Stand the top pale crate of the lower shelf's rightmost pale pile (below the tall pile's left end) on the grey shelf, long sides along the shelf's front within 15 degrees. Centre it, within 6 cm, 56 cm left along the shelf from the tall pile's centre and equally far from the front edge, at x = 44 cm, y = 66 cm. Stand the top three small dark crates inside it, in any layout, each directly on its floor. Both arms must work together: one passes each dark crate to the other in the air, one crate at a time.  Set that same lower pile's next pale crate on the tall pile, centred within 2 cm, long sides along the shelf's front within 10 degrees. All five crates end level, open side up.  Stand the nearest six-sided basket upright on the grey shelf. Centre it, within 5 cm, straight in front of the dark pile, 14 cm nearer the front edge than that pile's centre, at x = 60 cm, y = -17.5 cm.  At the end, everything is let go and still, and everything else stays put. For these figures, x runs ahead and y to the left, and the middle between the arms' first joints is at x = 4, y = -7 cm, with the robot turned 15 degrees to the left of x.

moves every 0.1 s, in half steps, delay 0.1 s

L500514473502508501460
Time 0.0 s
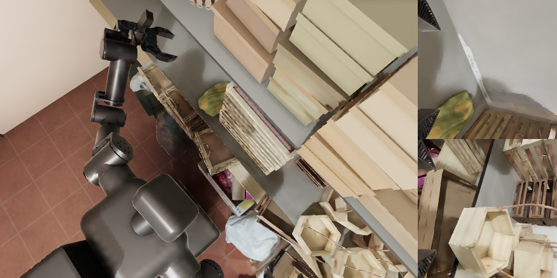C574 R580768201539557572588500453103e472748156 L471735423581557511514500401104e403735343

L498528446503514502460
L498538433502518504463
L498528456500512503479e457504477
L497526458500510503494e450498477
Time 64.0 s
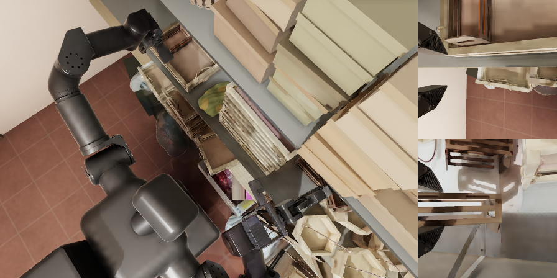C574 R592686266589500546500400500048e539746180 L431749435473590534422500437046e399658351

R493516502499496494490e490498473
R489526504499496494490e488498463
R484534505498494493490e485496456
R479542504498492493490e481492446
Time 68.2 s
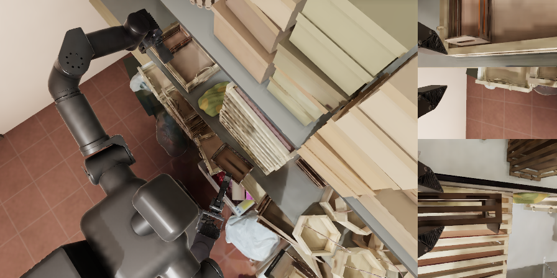C574 R524771291538497592494400499048e501746150 L431749435473590534422500437046e399658351

R486516529502494507490e483518522
R498504513e493508510
R502498504
hold
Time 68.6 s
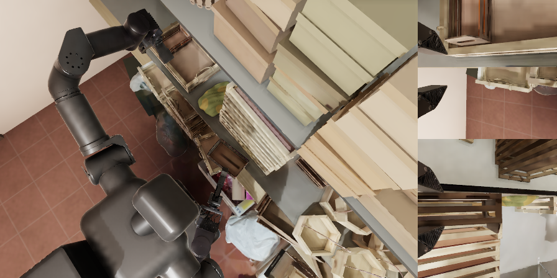C574 R521775295535497594499400498048e497750153 L431749435473590534422500437046e399658351

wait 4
L508498499502504501500e503498500
L534498488502510501500e508494499
L570496473502520501500e516486499
L605496457503532500500e524480498
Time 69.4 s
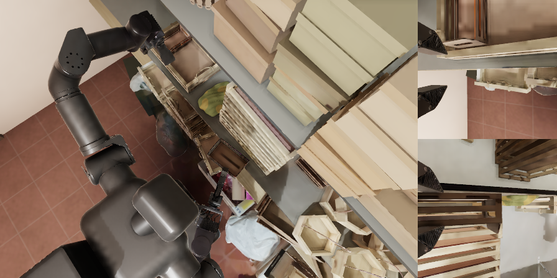C574 R521774296535497594499400498048e497750154 L435749434474590536420500441046e400657350

L630498438504542501500e530476497
L648498414503548502500e536474495
L658502386503554502500e542472494
L659508362503560502500e546470492
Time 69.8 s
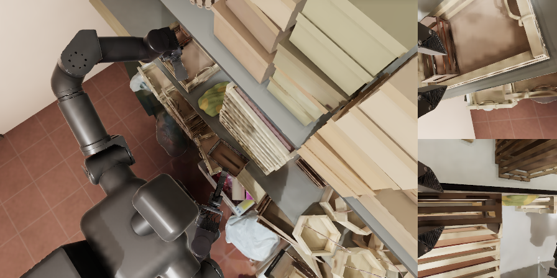C574 R521774296535497594499400498048e497750154 L462748420485589544406501467046e406653350

L648514336502564504500e549470492
L632518319500566503500e550472490
L613524304500568503500e551474489
L585526301498566503500e551476489
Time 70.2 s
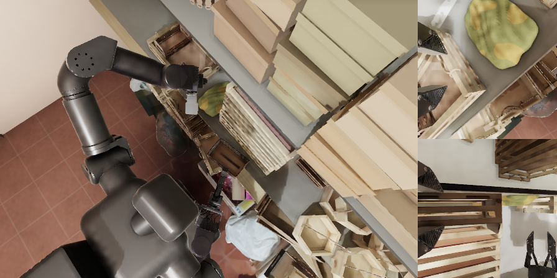C574 R521774296535497594499400498048e497750154 L491751387506588548401501511046e415647348

L558528301496562505500e550480487
L532524314498556503500e544484488
L514524332495552504500e540486487
L499522362495542504500e533488490
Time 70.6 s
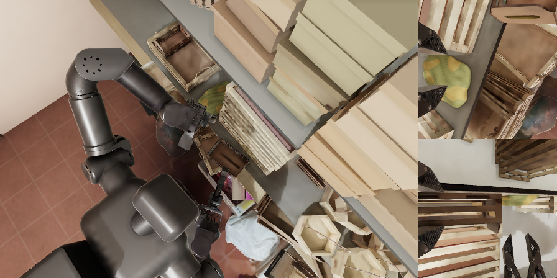C574 R521774296535497594499400498048e497750154 L502755349523589540414500550046e424643346

L493514400496530502500e526492492
L493510437498520503500e515496496
L496504475499508502500e507498498
L499502492
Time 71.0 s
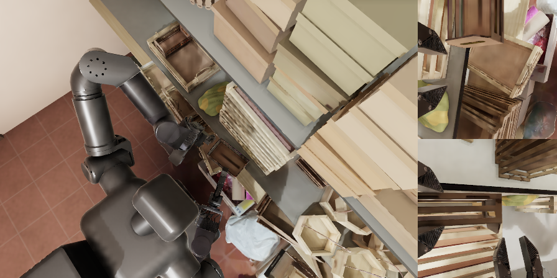C574 R521774296535497594499400498048e497750154 L501758331529590533424500565046e428642344

hold
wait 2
L520500477500500500491
L537500458500498500491
L542504451500500500492
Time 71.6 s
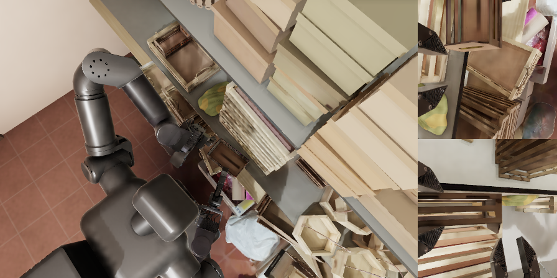C574 R521774296535497594499400498048e497750154 L504757329529590533424500565042e432642344

L529506462
L514518478
L507528490
L504532495
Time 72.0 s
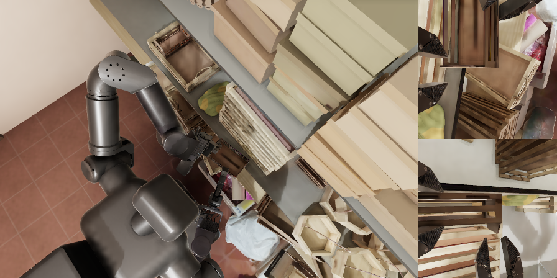C574 R521774296535497594499400498048e497750154 L509759322529590533424501565037e442644342

L501526496
L500522497
L501518498
L500516500
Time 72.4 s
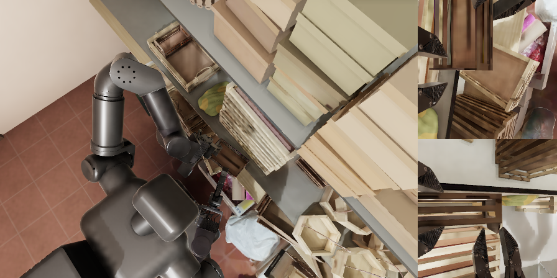C574 R521774296535497594499400498048e497750154 L509764321529590533424500565037e447646342

L503514500
L503514500
L501514498
L500508500
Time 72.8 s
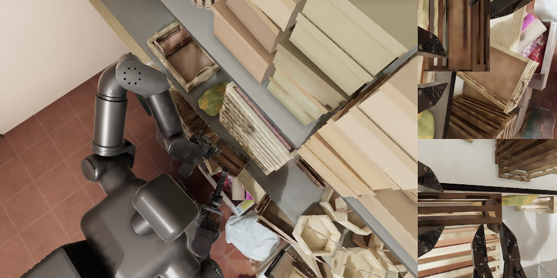C574 R521774296535497594499400498048e497750154 L510766321529590533424500565037e449647342

L500504500
hold
hold
L500502503500500500464
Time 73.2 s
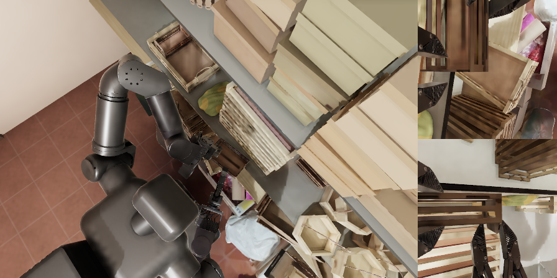C574 R521774296535497594499400498048e497750154 L510767321529590533424500565037e450648342

L500502503500500500464
L500500500502500501473
L500500500500500500492
hold
